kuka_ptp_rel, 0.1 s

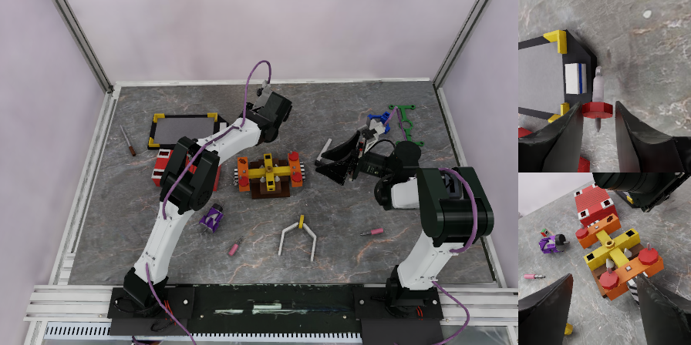R joints 1 102 31 75 -69 25, 330 -136 152, 34 94 4, 89 -31 -34, 59. L joints -35 139 112 -30 -46 -5, 511 96 57, 72 38 -58, -1 -83 -56, 27. Camera -172 6 956, 50 3 -86, 1 -100 -3

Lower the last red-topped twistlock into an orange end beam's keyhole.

R: GRIP(59.6)
L: PTP_REL {A1 -0.34, A2 -0.34, A3 0.95, A4 -3.51, A5 1.55, A6 4.86}
L: GRIP(13.5)
